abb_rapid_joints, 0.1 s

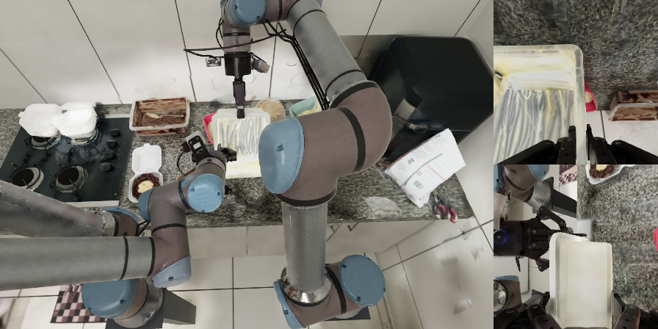R joints 104 -63 59 -50 -83 101, 460 -23 305, -59 -2 -81, 81 1 -59, 73. L joints 11 -110 144 -139 -37 -71, 399 56 220, 81 0 -58, 0 100 0, 13. Camera -102 -18 932, 52 -2 -85, -4 -100 0
T_ROB_R: MoveAbsJ [103.8,-62.9,58.6,-50.4,-82.9,101.0], vmax, fine, tool0;
T_ROB_R: g_MoveTo 73.5;
T_ROB_L: MoveAbsJ [11.0,-109.9,144.1,-138.9,-37.3,-71.2], vmax, fine, tool0;
T_ROB_L: g_MoveTo 13.1;

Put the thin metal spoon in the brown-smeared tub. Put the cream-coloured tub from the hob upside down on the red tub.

T_ROB_R: MoveAbsJ [104.0,-62.7,58.6,-50.0,-82.7,101.1], vmax, fine, tool0;
T_ROB_R: g_MoveTo 33.7;
T_ROB_L: g_MoveTo 0.3;
